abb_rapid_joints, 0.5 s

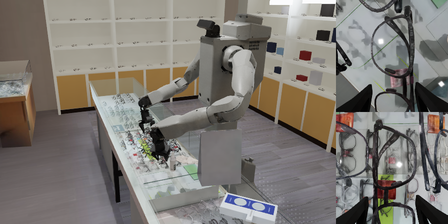R joints -13 -43 34 98 17 -24 73, 474 -183 13, -4 42 -90, 100 2 -4, 58. L joints 59 52 -90 -88 -3 -7 67, 503 225 14, -22 -23 -95, -77 64 2, 52. Camera 990 1709 877, -31 -89 -34, -94 33 0
T_ROB_R: MoveAbsJ [-12.6,-43.3,33.7,97.9,16.8,-24.4,73.4], vmax, fine, tool0;
T_ROB_R: g_MoveTo 58.2;
T_ROB_L: MoveAbsJ [58.8,52.1,-90.1,-88.0,-3.4,-7.4,67.3], vmax, fine, tool0;
T_ROB_L: g_MoveTo 52.0;

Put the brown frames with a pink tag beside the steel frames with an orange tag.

T_ROB_R: MoveAbsJ [-12.5,-43.2,33.7,97.7,17.2,-24.6,72.8], vmax, fine, tool0;
T_ROB_R: g_MoveTo 48.1;
T_ROB_L: MoveAbsJ [58.6,51.8,-90.3,-87.8,-3.6,-7.1,67.2], vmax, fine, tool0;
T_ROB_L: g_MoveTo 41.7;
